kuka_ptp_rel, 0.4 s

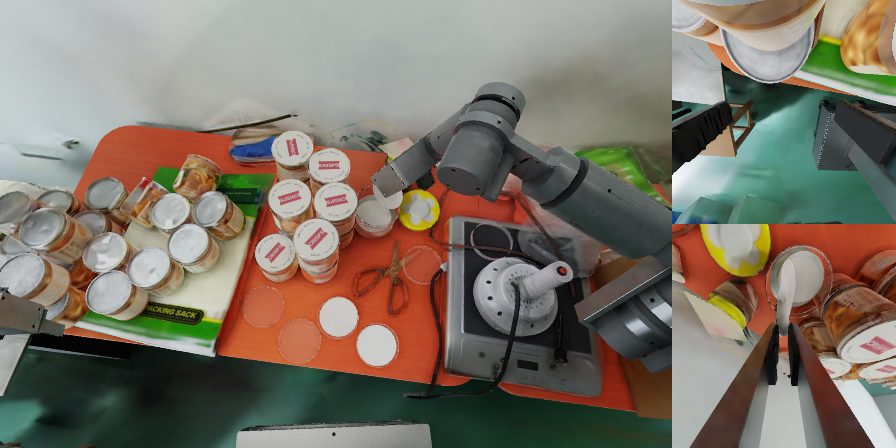R joints 162 -82 23 57 52 -82 21, 668 -129 185, 29 24 -93, -63 78 1, 8. L joints 57 73 -87 -107 -14 142 -22, 405 537 119, -2 0 -100, 1 -100 0, 96. Camera 289 2 781, 42 -3 -91, -4 -100 1

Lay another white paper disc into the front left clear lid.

R: PTP_REL {A1 -1.25, A2 -0.77, A3 1.96, A4 3.31, A5 -1.35, A6 -3.80, A7 2.97}
R: GRIP(6.4)
